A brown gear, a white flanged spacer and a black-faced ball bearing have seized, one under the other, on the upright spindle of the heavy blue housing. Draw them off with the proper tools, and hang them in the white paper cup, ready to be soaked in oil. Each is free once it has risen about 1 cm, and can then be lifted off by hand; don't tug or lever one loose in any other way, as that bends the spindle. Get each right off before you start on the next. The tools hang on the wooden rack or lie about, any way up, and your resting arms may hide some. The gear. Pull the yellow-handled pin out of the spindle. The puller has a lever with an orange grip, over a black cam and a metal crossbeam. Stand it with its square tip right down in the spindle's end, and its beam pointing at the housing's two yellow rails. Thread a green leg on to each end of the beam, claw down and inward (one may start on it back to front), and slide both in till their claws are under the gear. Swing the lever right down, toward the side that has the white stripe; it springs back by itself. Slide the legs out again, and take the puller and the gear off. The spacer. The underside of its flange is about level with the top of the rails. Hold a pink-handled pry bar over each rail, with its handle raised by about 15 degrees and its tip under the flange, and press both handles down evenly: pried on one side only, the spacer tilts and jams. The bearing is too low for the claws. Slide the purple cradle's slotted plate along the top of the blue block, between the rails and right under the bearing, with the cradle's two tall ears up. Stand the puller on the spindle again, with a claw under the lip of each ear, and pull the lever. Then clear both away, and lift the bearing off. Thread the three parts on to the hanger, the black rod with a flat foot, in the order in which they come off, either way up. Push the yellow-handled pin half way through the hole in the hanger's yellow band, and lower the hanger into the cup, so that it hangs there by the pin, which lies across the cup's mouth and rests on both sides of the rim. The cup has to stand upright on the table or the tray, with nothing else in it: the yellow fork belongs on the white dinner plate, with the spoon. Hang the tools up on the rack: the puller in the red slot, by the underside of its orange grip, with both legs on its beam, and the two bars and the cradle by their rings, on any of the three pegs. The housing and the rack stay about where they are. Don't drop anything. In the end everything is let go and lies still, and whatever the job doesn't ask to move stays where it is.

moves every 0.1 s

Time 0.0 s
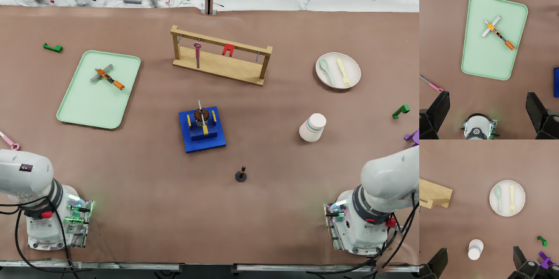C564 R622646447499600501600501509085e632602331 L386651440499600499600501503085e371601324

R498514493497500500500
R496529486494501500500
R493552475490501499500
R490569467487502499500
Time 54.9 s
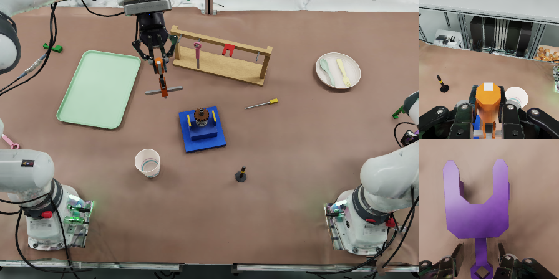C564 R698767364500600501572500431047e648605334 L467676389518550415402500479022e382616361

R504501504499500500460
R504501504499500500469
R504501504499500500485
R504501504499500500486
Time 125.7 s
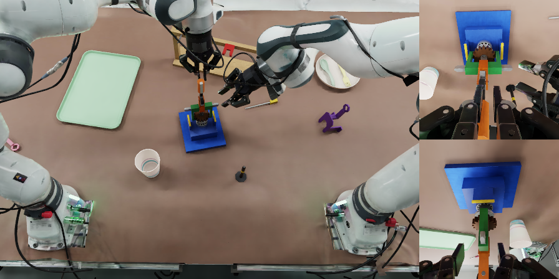C564 R514721396429569486520501402046e617604331 L498700401506597476598498518013e396613350

L492491492
L491491494
L491491494
L491491494
L491491494
L491491495
L491491495
L491491495
L491491495
L491491495
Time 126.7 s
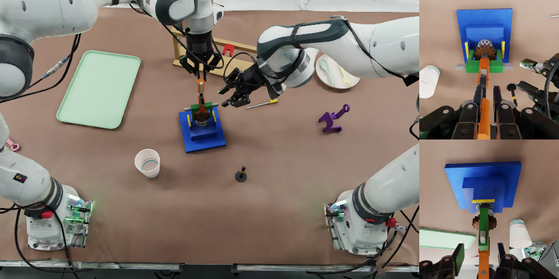C564 R514721396428568486520501402046e617604331 L498700400505597475598499518013e396613349

L492492495
L494493497
L495495498
L496497499
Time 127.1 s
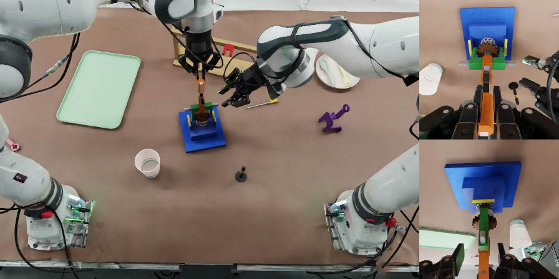C564 R514721396428568486520501402046e617604331 L497698399504597475598500518013e396612349

L496499499
L496499500
L496499500
L496499500
L496499500
L496499500
L497499500
L497499499
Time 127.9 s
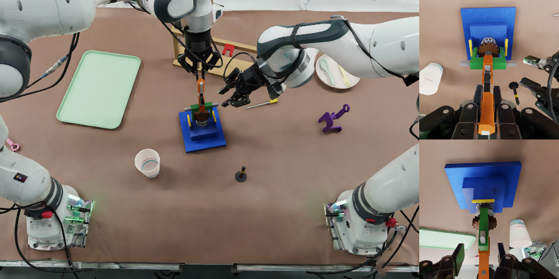C564 R514721396428568486520501402046e617604331 L497698399504597475598501518013e396612349

L498500499
L498501499
L498501499
L498501499
L498501499
L498501499
L498501500
L498502500
L498502500
L499501492500499500500
L500501484
L501499477502499499500
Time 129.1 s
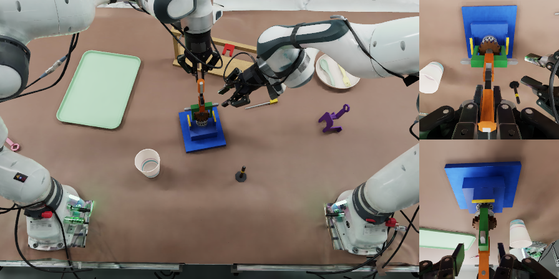C564 R514721396428568486520501402046e617604331 L496697397503597475598501518013e395612347

L503497473503499499500
L505497471505499499500
L507498471505499498500
L508502470505499499500
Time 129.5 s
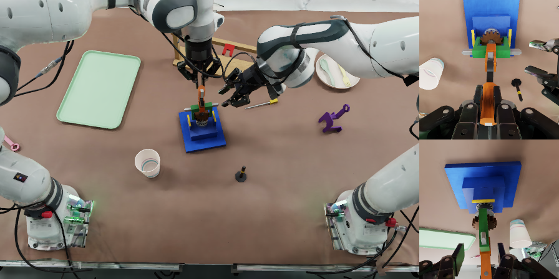C564 R514721396428568486520501402046e617604331 L497696390502598479598502519013e394609342

L509505469505499499500
L510511466506500499500
L510516464506500499500
L510523465507500500500
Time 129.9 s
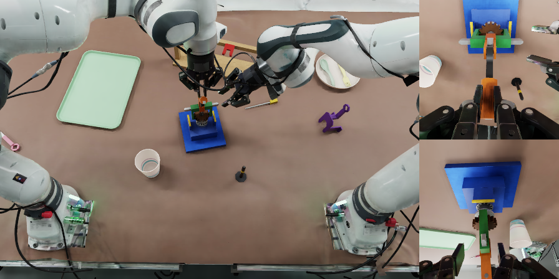C564 R514721396428568486520501402046e617604331 L498698383502599485598501519013e393607337

L510529464507500500500
L509537466507500501500
L508542471507500500500
L506546480507500500500
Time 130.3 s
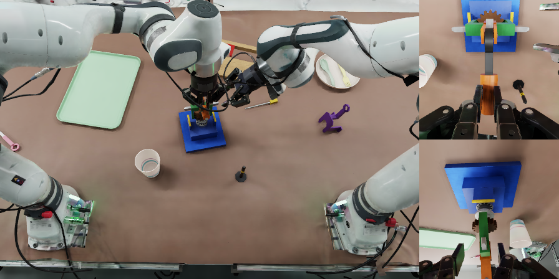C564 R514721396428568486520501402046e617604331 L500704375501600491598501519013e393606333

L504547487507500500500
L503544494507501500500
L502541499505501501500
L502532500
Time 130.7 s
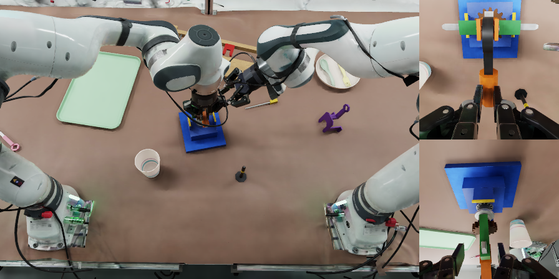C564 R514721396428568486520501402046e617604331 L500714372500600500598500519013e394606332

L503525500
L504520499
L504517499
L504515498
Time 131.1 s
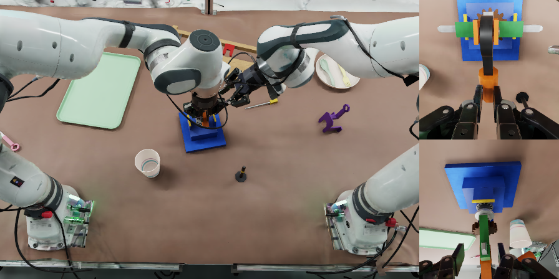C564 R514721396428568486520501402046e617604331 L500717373500600500598500519013e395606333

L503512498
L503499497497500499500
L504488496496500499500
L503475497493500498500
